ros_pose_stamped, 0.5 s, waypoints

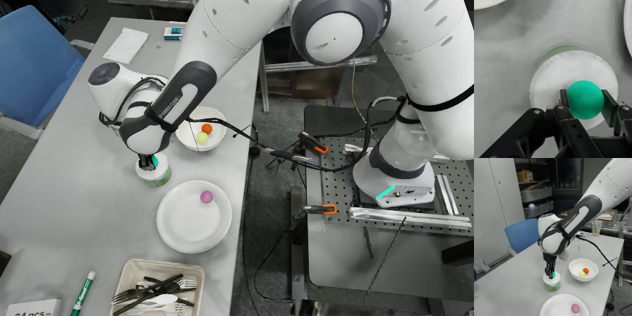R 681 8 41, -2 3 -100, -33 94 3, 38. Camera 378 403 776, 5 -51 -86, -100 -9 0
pose: {position: {x: 0.6808, y: 0.0079, z: 0.0407}, orientation: {x: 0.170, y: -0.985, z: -0.016, w: 0.007}}
gripper: {position: 0.0383}

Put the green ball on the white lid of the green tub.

pose: {position: {x: 0.6838, y: 0.0035, z: 0.0421}, orientation: {x: 0.172, y: -0.985, z: -0.001, w: 0.003}}
gripper: {position: 0.0000}
